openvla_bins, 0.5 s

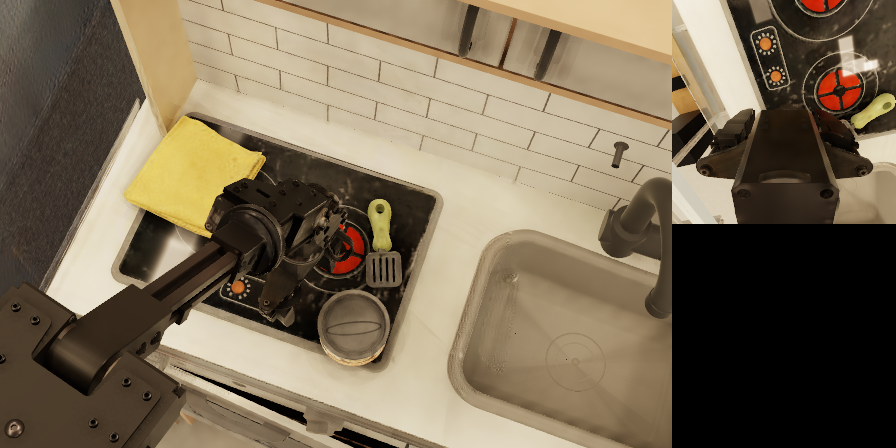R -30 53 847, -2 39 92, 59 -74 33, 55. Camera 878, 0 -36 -93

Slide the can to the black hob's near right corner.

128 127 127 129 128 128 253
